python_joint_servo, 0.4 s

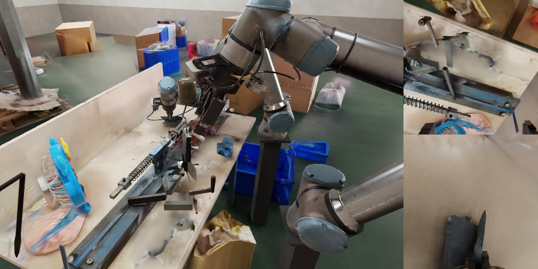R joints 83 -65 114 -149 -124 -196, 565 -384 56, 7 -56 -82, 11 -82 57, 9. L joints 71 -126 112 -103 -82 -16, 376 361 414, 47 -1 -88, 0 100 -1, 87. Camera 350 918 717, 2 -86 -51, -100 -3 1
right.servo_j([1.456, -1.138, 1.997, -2.606, -2.159, -3.429])
right.gripper.move(0.009)
left.servo_j([1.248, -2.201, 1.959, -1.793, -1.428, -0.284])
left.gripper.move(0.087)

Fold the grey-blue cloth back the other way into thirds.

right.servo_j([1.367, -1.176, 1.981, -2.496, -1.897, -3.485])
right.gripper.move(0.000)
